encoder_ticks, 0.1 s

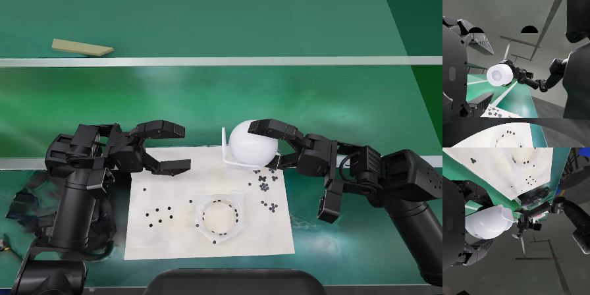R joints 4 -49 2 -120 17 -41 35, 370 -57 267, 32 93 -14, 22 8 97, 92. L joints -12 29 -5 -101 7 -55 -70, 348 59 267, 6 -100 -1, -29 -1 -96, 108. Camera 153 2 762, 37 0 -93, 0 -100 0
2099,1495,2073,677,2239,1585,2443,92,1907,2373,1989,897,2133,1424,1253,108

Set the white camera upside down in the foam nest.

2140,1517,2055,654,2240,1588,2420,76,1861,2356,1953,937,2139,1388,1239,108
